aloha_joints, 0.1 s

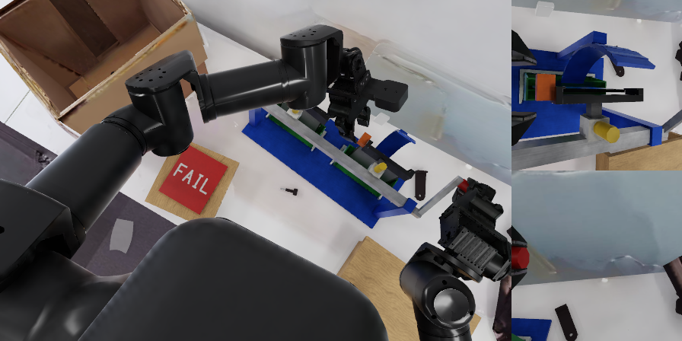R joints 9 -42 21 -127 -116 -47 -54, 461 -328 280, 73 -12 -67, -66 11 -74, 20. L joints -53 10 -67 -61 5 30 -66, 494 -75 215, -14 -54 -83, -99 15 7, 47. Camera 159 20 966, 17 9 -98, 47 -88 0
[-0.933, 0.169, -1.176, -1.070, 0.084, 0.517, -1.145, 0.43, 0.156, -0.731, 0.358, -2.211, -2.020, -0.815, -0.947, 0.19]

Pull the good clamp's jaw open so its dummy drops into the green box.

[-0.976, 0.235, -1.198, -1.167, 0.147, 0.558, -1.146, 0.45, 0.160, -0.731, 0.357, -2.211, -2.022, -0.819, -0.952, 0.09]
